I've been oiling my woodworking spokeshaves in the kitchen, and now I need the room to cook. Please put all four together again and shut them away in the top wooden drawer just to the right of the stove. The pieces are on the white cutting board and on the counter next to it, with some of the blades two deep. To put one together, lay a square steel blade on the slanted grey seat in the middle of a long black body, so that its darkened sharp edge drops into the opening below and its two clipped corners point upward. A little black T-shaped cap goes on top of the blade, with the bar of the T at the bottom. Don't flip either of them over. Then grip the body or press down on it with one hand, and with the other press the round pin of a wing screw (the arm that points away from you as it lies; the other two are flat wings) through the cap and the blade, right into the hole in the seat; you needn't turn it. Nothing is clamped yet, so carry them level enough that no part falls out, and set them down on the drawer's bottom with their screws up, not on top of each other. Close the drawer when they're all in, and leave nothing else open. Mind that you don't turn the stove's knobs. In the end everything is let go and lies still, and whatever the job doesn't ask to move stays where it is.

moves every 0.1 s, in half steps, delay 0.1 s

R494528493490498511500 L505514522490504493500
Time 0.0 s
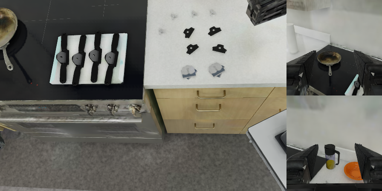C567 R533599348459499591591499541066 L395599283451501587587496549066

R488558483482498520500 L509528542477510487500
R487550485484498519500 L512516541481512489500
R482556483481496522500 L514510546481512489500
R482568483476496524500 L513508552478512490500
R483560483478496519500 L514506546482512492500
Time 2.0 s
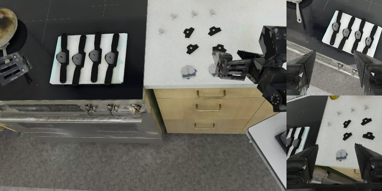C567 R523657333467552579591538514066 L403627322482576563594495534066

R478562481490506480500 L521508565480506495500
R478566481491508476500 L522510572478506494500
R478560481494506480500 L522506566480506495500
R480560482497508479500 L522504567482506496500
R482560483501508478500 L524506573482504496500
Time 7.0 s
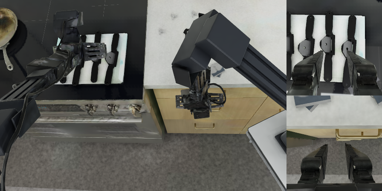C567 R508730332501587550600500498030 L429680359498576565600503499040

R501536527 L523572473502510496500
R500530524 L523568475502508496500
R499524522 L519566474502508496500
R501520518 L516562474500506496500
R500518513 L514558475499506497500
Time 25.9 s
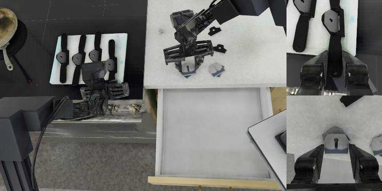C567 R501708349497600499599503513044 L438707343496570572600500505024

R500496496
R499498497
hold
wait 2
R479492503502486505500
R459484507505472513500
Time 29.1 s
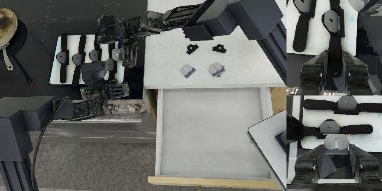C567 R443696358442581509497487599044 L438707343496570572600500505024

R469524496505496504500
R471520495503496503500
R475518497503498503500
R478514501
R478514499503498503500
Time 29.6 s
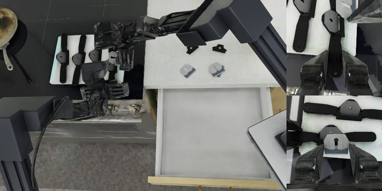C567 R439700358441580509494485599044 L438707343496570572600500505024

R477512498
R479514497503498503500
R483510499
R487504500
R488502501
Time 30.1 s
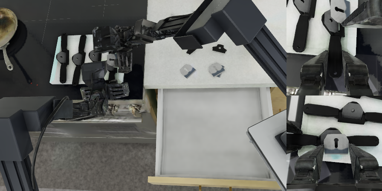C567 R438702357440580509493483598044 L438707343496570572600500505024

R490502502
R490502502
R490502502
R491502500
R495502497
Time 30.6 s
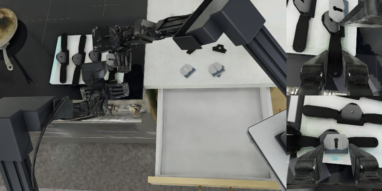C567 R437702358440579510493482598044 L438707343496570572600500505024

hold
hold
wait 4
R490500498
R480502495498498499500
R476502491
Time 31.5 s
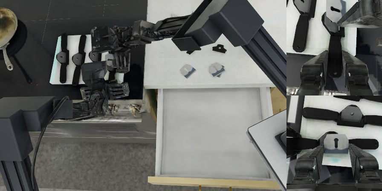C567 R435702358439579510494483598044 L438707343496570572600500505024

R472502489498496499500
R484506492
R495510496
R503512499
R505512503
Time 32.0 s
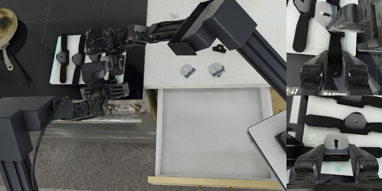C567 R432704356440579508492484598044 L438707343496570572600500505024

R504508502
R503502503
R504502502498500499500
R504502495
R503500497496500500500
R503500493
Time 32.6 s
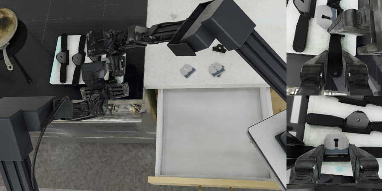C567 R432704355439579507492485599044 L438707343496570572600500505024

R503502497489500499500
R503504497480500500500
R504506500477500498500
R503506499475498497500
R502506501484498497500
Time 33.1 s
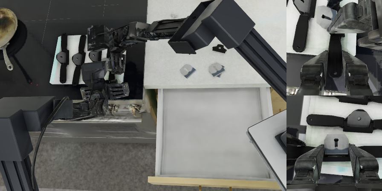C567 R432705355439579497493498600044 L438707343496570572600500505024

R502504501492498498500
hold
hold
hold
R504500500
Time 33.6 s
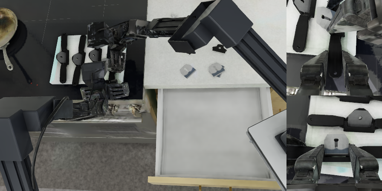C567 R432705355440580494492502600044 L438707343496570572600500505024

R504500502
hold
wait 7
R500500500500500500514
R500500500500500500510
R500500500500500500505
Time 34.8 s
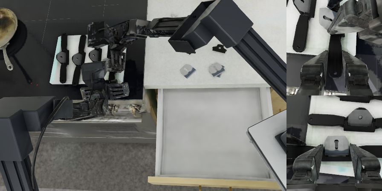C567 R432705355440580494492502600054 L438707343496570572600500505024

hold
hold
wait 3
R531470505501502498482
R561440511499502497482
R577436529498508495489
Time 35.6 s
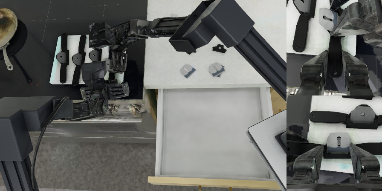C567 R436703354441581493492503600038 L438707343496570572600500505024

R581452544496514489500
R579474543495516487500
R578484541494516484500
R577486538494516484500
R576486540496516485500
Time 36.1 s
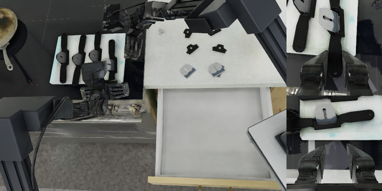C567 R452697363449586496505508600036 L438707343496570572600500505024

R580490542497516483500
R579490543497516483500
R576494540497516483500
R579496543498518481500
R580498542498520481500
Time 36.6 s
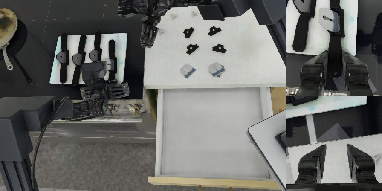C567 R468697372460592499520510597036 L438707343496570572600500505024

R578498541498518481500
R578502541499518482500
R579502543499520482500
R576504544499520482500
R576506544501520483500
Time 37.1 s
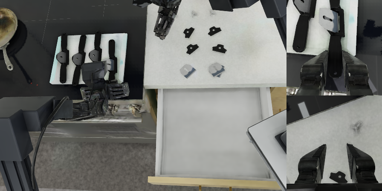C567 R485699379474597501537509593036 L438707343496570572600500505024

R572510544501518483500
R567514542501516483500
R550514530500512487500
R533524520500508491500
R522530515501506494500
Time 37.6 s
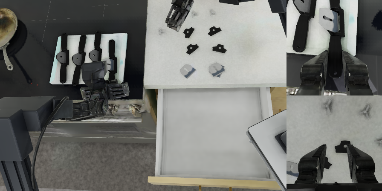C567 R496701386484599504548504588036 L438707343496570572600500505024

R519534511500504496500
R516528512
R516526512501504498500
R514520513
R513520510502504496500
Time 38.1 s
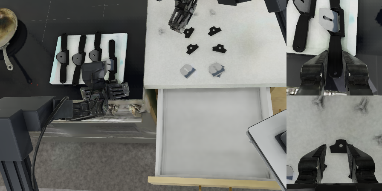C567 R499707387487599504550504587036 L438707343496570572600500505024

R511518510
R513520510
R511516510
R509510509
R507506508
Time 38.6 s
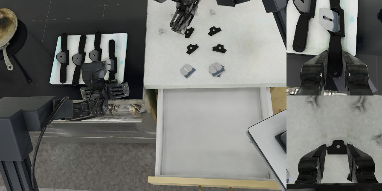C567 R500709388488599504551503586036 L438707343496570572600500505024

R506506505
R505506504
R505506504
R504502506
R505502504
hold
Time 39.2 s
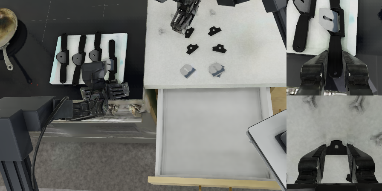C567 R501710389488599505552502586036 L438707343496570572600500505024

hold
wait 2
R496508498
R495516497
R494518499
R496518498
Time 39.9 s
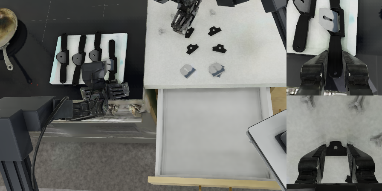C567 R501712389488599504552502586036 L438707343496570572600500505024

R496510498
R495504497
R495504496500500500480
R495504496500500500480
R497504497500500500488
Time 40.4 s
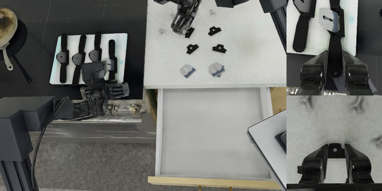C567 R501713389488599505552502586023 L438707343496570572600500505024

R497504497500500500494
R497504497500500500494
R497504497500500500494
R499504497500500500504
R499504497
R499478497
R499454497
R500456496
R496464498
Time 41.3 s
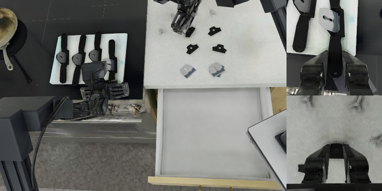C567 R501710389488599505551502586023 L438707343496570572600500505024

R498478499
R499482497
R498482499
R496482498
R497486501
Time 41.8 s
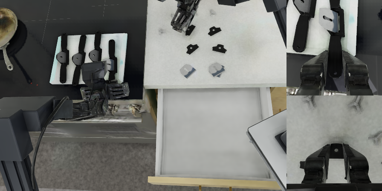C567 R501708389488599505551502586023 L438707343496570572600500505024

R496492498
R499496497
hold
hold
hold
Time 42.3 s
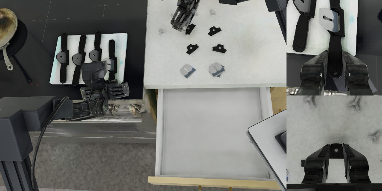C567 R501707389488599505552502586023 L438707343496570572600500505024

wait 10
R473488487499490511500
R447478476497482521500
R429470467499476530500
R425470463498476532500
R452480475499486522500
R452482475501488522500
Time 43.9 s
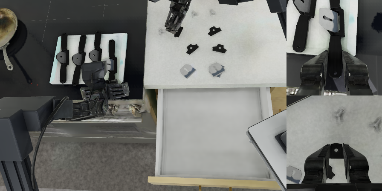C567 R488702383470595501536510593023 L438707343496570572600500505024

R445480472502484525500
R455482479501488521500
R446482473503486521500
R440482468506482525500
R452484475504488520500
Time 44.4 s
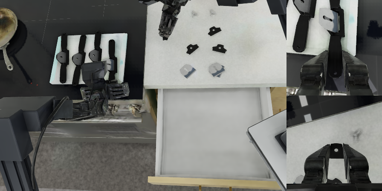C567 R477697378454589500521511597023 L438707343496570572600500505024

R447486471504488520500
R437484469507484523500
R448490474506488520500
R442492469508488521500
R436490468510488522500
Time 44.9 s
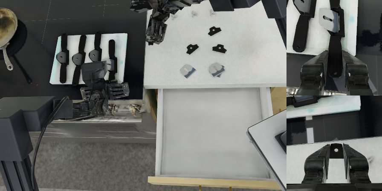C567 R465694372441581499508507599023 L438707343496570572600500505024

R444492469509490519500
R439498465509488518500
R434502463511488518500
R441504466510490516500
R438516458510490516500
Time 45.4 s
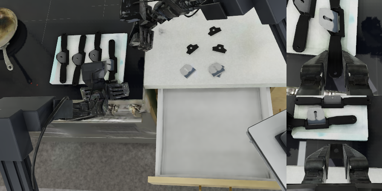C567 R451690366430571502497495600023 L438707343496570572600500505024

R440522459511490514500
R442526460509492513500
R462524472505496509500
R473532478500498504500
R478534485501500503500
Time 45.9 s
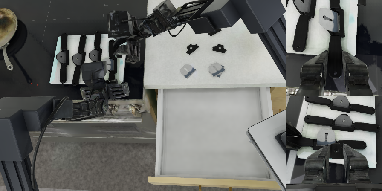C567 R440692360424564503491485598023 L438707343496570572600500505024

R477536487
R476532485501498503500
R480530486
R483526490
R485524491499500502500
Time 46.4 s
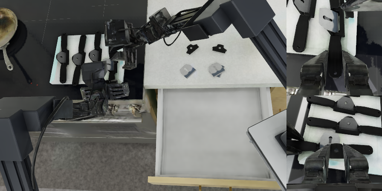C567 R437696358423564504491483598023 L438707343496570572600500505024

R485526491
R485526489499498502500
R486522491
R493518497
R495516496
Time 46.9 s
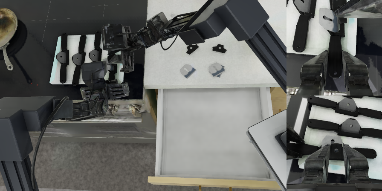C567 R434698356422563505491482598023 L438707343496570572600500505024

R497516497
R497514497
R498516495
R497514497
R497510497
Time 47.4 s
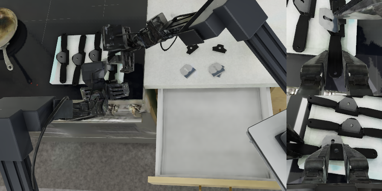C567 R434699356422563504491482598023 L438707343496570572600500505024

R497506497
hold
hold
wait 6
R491502500
R483502499
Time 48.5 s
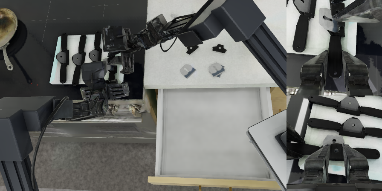C567 R434700356422563504490482598023 L438707343496570572600500505024

R477502498
R476504495
R486508498
R497510501
R505512504
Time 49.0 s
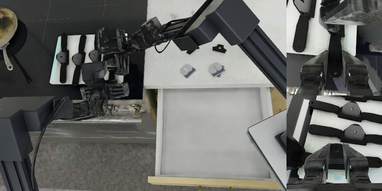C567 R430701355422563503490482598023 L438707343496570572600500505024

R508514506
R504508506
R506504507
R505504503
R506504501498502499500
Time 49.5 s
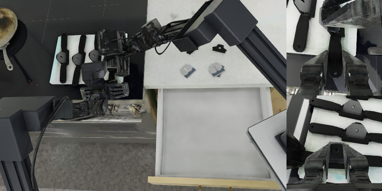C567 R430702355422562503490482598023 L438707343496570572600500506024

R506504496496502500500
R507504494494500499500
R508508497486500498500
R508510502479502497500
R507508508479500497500
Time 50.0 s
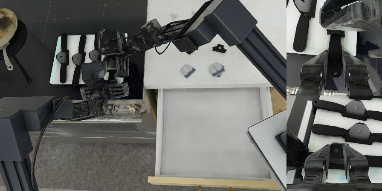C567 R429702353422562499490490599023 L437707343496570572600500506024

R507508510479500497500
R508506512490500498500
R506504511
R508504512
R508502512
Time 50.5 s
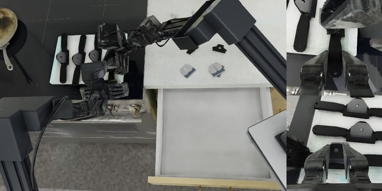C567 R429702354422563493489498599023 L437707343496570572600500506024

R507502510
R508504510
R508504512
R508504510
R505502509
R505502504
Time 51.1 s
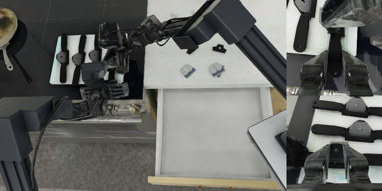C567 R430702354422563493489498599023 L437707343496570572600500506024

R505502504
R504500506
R503502503
hold
R497496497
R494496493
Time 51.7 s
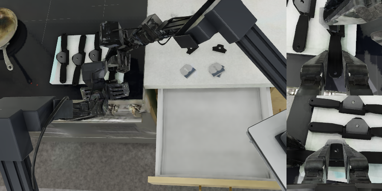C567 R431703356423563494491498600023 L438707343496569572600500505024

R496496494
R496498494
R496498494
R497498497
R497498497502500501514
R497498497502500501513
R498498495500498500509
R500500496
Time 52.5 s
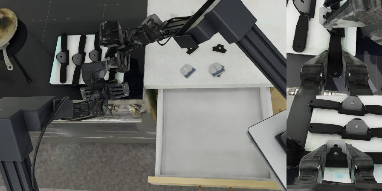C567 R430703356422563494491497600034 L438707343496569572600500505024

hold
hold
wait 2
R529470505502506496500
R558438512501510494500
R562438529502522486500
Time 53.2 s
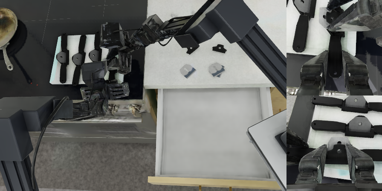C567 R434700354424565494491498600034 L438707343496569572600500505024

R558458542505532480500
R553482547508538477500
R550490543508538477500
R545490541511538481500
R544492538513538482500
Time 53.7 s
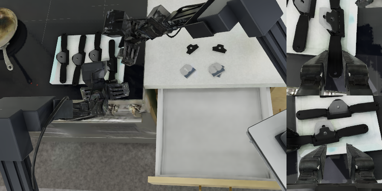C567 R445695363436576516519495598034 L438707343496569572600500505024

R543490535515538487500
R542490537518538489500
R546492539520538494500
R548494540519540498500
R547498537519536502500
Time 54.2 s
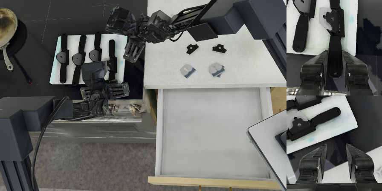C567 R454695370452577541547484587034 L438707343496569572600500505024

R533496529521520503500
R533494533523518502500
R540496538524524509500
R547502542525532514500
R553510542525530518500
